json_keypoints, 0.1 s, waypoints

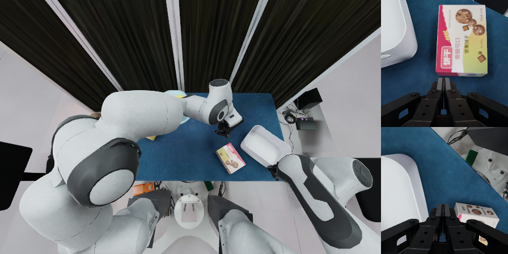R 287 -374 158, 9 18 -98, -74 67 5, 1. L 441 -164 136, -31 -32 -89, -63 78 -6, 1. Camera 191 11 858, 35 4 -93, 11 -99 0
{"right": {"points": [275.7, -395.8, 275.3, 294.7, -381.3, 157.3, 278.9, -367.1, 158.4]}, "left": {"points": [478.9, -125.2, 243.5, 434.5, -155.8, 135.7, 448.0, -172.4, 137.0]}}

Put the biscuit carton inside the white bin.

{"right": {"points": [261.7, -367.5, 277.2, 282.4, -357.4, 159.0, 267.8, -343.1, 159.4]}, "left": {"points": [468.9, -115.1, 241.6, 425.5, -142.6, 132.6, 438.2, -158.5, 133.5]}}
